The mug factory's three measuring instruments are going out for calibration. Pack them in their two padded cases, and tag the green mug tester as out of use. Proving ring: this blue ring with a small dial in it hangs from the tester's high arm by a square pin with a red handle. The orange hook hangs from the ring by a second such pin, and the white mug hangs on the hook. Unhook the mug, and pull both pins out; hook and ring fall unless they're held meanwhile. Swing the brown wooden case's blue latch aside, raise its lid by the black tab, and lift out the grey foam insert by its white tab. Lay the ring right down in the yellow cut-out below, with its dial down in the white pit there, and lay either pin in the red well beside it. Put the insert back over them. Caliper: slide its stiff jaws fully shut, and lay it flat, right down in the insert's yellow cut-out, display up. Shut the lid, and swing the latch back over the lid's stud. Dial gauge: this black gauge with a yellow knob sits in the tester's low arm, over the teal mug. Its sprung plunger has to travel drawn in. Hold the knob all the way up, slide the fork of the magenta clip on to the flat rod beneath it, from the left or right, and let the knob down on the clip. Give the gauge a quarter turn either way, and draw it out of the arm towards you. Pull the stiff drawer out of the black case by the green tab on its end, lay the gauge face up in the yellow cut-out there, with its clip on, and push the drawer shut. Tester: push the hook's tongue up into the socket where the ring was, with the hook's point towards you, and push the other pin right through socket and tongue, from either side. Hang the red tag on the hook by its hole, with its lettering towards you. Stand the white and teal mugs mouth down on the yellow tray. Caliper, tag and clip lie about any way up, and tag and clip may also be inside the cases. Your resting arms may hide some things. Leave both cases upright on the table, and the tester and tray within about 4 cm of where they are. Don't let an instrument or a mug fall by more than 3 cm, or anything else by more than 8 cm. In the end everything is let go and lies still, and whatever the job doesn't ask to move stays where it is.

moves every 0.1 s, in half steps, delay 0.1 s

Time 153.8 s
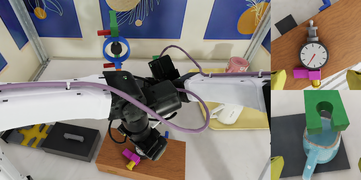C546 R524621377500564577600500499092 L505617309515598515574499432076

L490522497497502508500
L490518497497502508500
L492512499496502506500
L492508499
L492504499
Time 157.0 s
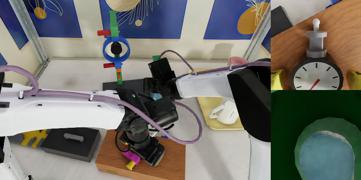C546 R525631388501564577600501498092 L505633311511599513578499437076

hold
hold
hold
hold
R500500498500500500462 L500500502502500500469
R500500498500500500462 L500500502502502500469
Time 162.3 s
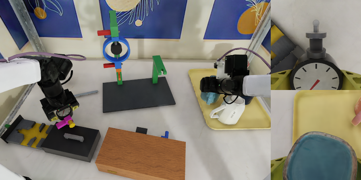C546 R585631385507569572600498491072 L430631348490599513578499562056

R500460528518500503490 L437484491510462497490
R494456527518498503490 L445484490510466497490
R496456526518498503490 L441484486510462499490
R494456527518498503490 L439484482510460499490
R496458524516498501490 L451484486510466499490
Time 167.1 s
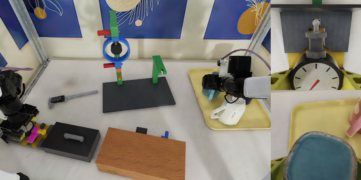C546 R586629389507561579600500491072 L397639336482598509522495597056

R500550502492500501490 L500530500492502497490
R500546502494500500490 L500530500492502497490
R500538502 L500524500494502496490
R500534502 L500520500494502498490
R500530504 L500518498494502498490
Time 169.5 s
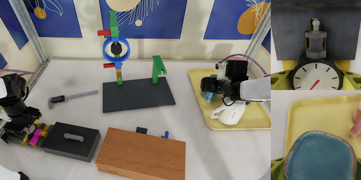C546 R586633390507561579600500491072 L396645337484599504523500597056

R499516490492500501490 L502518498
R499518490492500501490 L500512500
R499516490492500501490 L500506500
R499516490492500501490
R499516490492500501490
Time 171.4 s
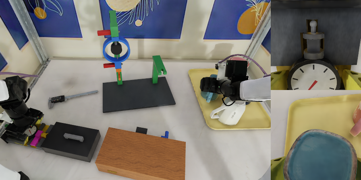C546 R586634390507562578600500491084 L396647337483598506523498597066

R500492498 L507482485496500498500
R500488498 L507454489
R500488498 L505426492500500500500
R499482490 L476412502502498502500
R499478480 L449410518507498508500
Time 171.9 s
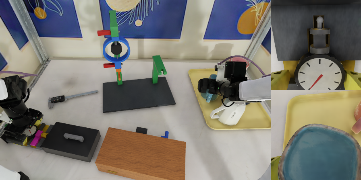C546 R586635390507562578600500491092 L397644336484599504523500597066

R498474472 L431424517503498508500
R497462454498500500500 L424436509499500508500
R496450442 L422442510497502508500
R493446434 L423448512495504508500
R473448434498492498500 L437472511494506506463
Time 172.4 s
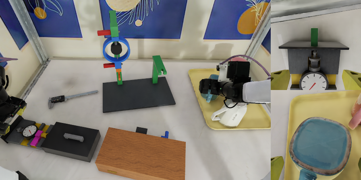C546 R586631385507562578600500491092 L383633340478597507520497598066

R451454439496486496500 L448494508496506504463
R442458444496482494500 L462510505496506502482
R422466448494474494500 L471502510
R416476450491472493500 L481492513504504504500
R414482450489470493500 L487484515506502504500
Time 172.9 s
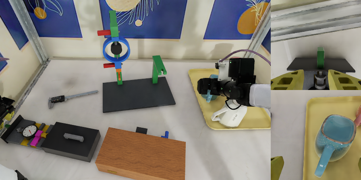C546 R577622377501562578600499499092 L375635340477597503521502598030

R433490457491476493500 L487482513506502504500
R435486457491476493500 L489484511
R431482457493476492500 L489484511
R416478454493472492500 L491484511
R435476463496478494500 L493484513
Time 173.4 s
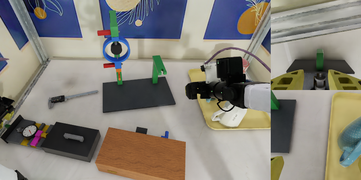C546 R562621371490567574599497516092 L375635340477597503522502597030

R439472464498478494500 L495486510
R437466466498478494500 L496490506
R419458466500472494500 L500496502
R438456474502478496500
R440458472502480496460
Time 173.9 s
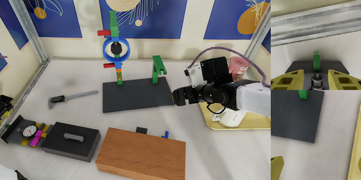C546 R547621365481571567595496532092 L374633342476597505523500597030

R438462468500478496460
R419462464500474494460
R440464472502480496477
R442468472502480496487
R440474468498480494500
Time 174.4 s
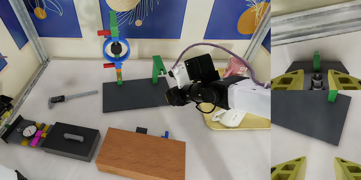C546 R533618360472573562589496546032 L374633342476597505523500597030

R421474464498474494500
R438478472498480494500
R444490472495480492500
R442496468493480492500
R425494463493476492500
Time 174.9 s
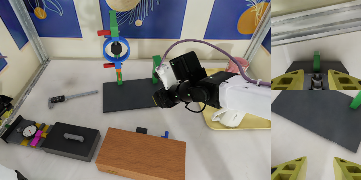C546 R520615354464574556582496558031 L374633342476597505523500597030

R442492468496480494500
R442492470496480494500
R439494466495478492500
R421494462493474492500
R439496466496478494500
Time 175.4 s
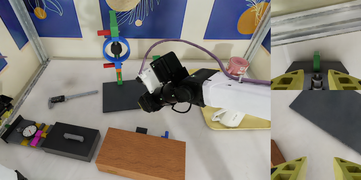C546 R505615349459577548573496568031 L374633342476597505523500597030

R443498464496478494500
R439500462493476492500
R421498456494472494500
R437498462494476494500
R443502458494476494500
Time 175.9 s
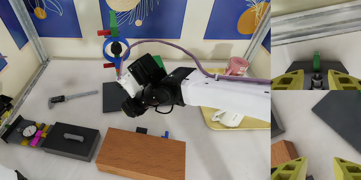C546 R491615344454579540562496578031 L374633342475597505523500597030

R439504458494476494500
R424506451494470494500
R439504456494474494500
R443506456493474492500
R441506456493474492500
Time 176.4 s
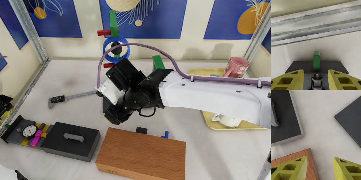C546 R478617338451582531551497586031 L374633342475597505523500597030

R426508449493470492500
R445510454493474492500
R446514452495474492500
R451514453495474492500
R443512454495472492500
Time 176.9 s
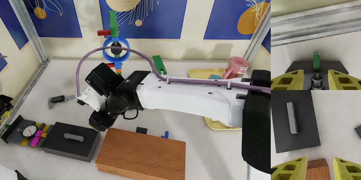C546 R465620332450584522538498592031 L374633342475597505523500597030

R447512454495474492500
R469508462495480492500
R480512471496486494500
R486516479496488494500
R483518481496490496500
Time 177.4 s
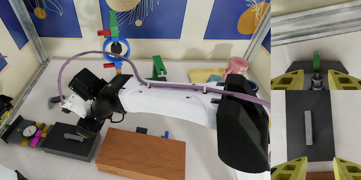C546 R456622327449585516529498596031 L374633342475597505523500597030

R482520479498490496500
R482514477498490496500
R481508481498490498500
R481506483498490500500
R483508485498492498500
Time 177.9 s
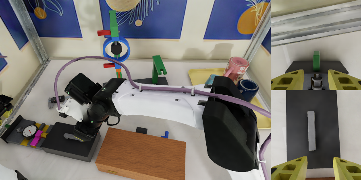C546 R454626326451586514526499596031 L374633342476597506523500597030

R485506485498492498500
R487502485500492500500
R493498482500492498500
R495496484500494500500
R495496484500494500500
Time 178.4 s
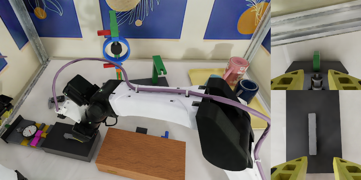C546 R452627326451586514525499597031 L374633342476597506523500597030

R495496486500494500500
R497498488
R499496492
R500498496
R502498498
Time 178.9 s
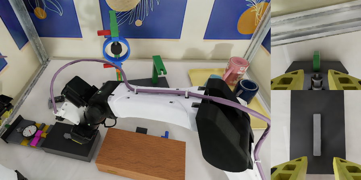C546 R451627325450586513523499597031 L374633342476597506523500597030

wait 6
R492510501 L494514504502500502500
R484520501 L487528509
R484520501 L489528509
R480530503 L490540503
R478534506 L492552497
R476532508 L493560492
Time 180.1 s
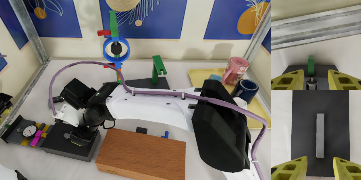C546 R451630324452587511522500598031 L372633345473596510523496597030

R477522510 L497558488492500497500
R477516510 L499556484492500497500
R475512512502502506500 L499552484492500497500
R475516512 L499556482490500495500
R475522510 L499556482490500495500
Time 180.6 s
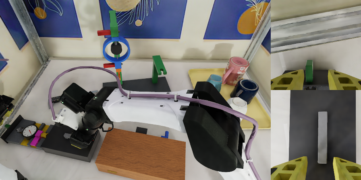C546 R449633324452587510521500598031 L371636345473596510522496597030

R478524508 L501558480490500495500
R478518508 L503554480490500495500
R481512509 L503548482490500495500
R483510509 L501544482490500495500
R485508509 L503540482490500495500
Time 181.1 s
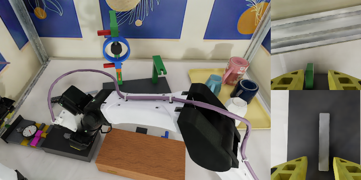C546 R448635323452587510521500598031 L371639345473596510522496598030

R485508509 L503540482490500495500
R487508509 L503538482490502495500
R490504507 L503538482490502495500
R494498504 L503534482492500497500
R496496504 L503520488
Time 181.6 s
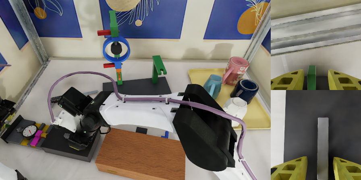C546 R446637324451587511521500598031 L371642343474596507522499598030

R500496502 L500506496
L498500502
hold
hold
hold
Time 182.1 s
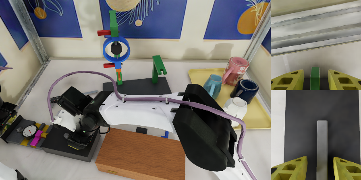C546 R446637325450586511522500598031 L371644343475597506522499598030

hold
R502500500500500498469 L500500498498500500471
R502500500500500498469 L500500498498500500471
R502500498498500498489 L500500498498500500490
R502500498500498498489 L500500498498500500491
R502500498500498498489 L500500498500500500491
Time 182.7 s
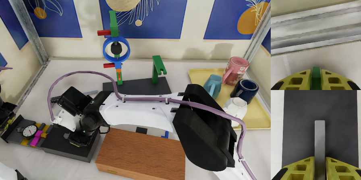C546 R446637325450586512523500597012 L371644343475597506522500598011

hold
hold
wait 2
L529500492500498500491
L559500486500494500491
L555502482
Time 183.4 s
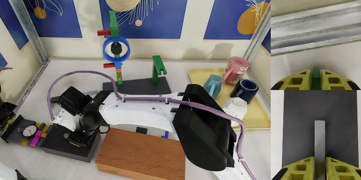C546 R446637325451586512523500597012 L371644343474596506522500597011

L579502480500492496491
L595502477500492494491
L587502480499492492491
L593502477499492492491
L596504475499490490491
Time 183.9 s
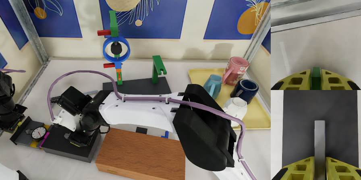C546 R447637325452587512523500597012 L381644340471595507523500597011

L586504476499490490491
L592504473501490490491
L598504473501490490491
L586504476501490490491
L583504478501490490491
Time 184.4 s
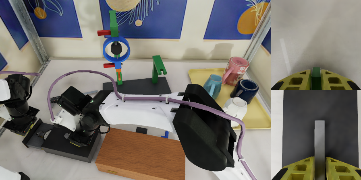C546 R447637325452587512523500597012 L395644337470595506523501597011

L577504480501490490491
L577504480501492488491
L573506481501492488491
L565506483501492488491
L559506486501494490491
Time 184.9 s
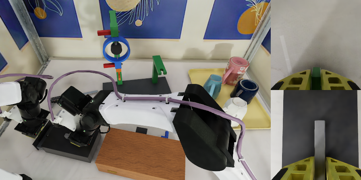C546 R447637325452587512523500597012 L404644335470595506523501597011

L547504489501494490491
L543504489501494490491
L543506491501496488491
L547506491501496488491
R496500498 L547506491501498488491
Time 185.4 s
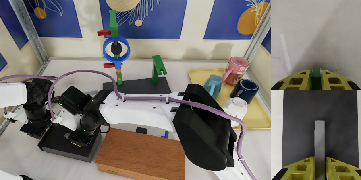C546 R447637325452587511523500597012 L409644334470595506522501597011

R496500498 L547506491501498488491
R496500498 L543506491501498490491
L538506493501498490491
L534506494501498488491
R496500498 L532506494501498488491
